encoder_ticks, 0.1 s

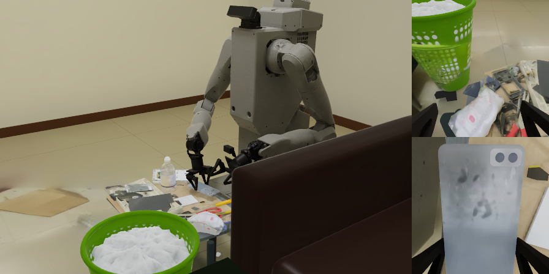R joints -6 -32 49 105 45 -35 74, 341 -44 38, -4 21 -98, 98 19 0, 73. L joints -32 3 3 -125 3 25 0, 443 240 221, 93 0 -37, -1 -100 -1, 89. Camera 1373 1485 967, -54 -77 -34, -82 57 0
1976,1684,2607,3240,2564,1649,2886,73,1688,2080,2077,626,2084,2336,2053,89

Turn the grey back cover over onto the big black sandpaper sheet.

1980,1685,2599,3243,2575,1646,2896,64,1688,2080,2077,626,2084,2336,2053,89
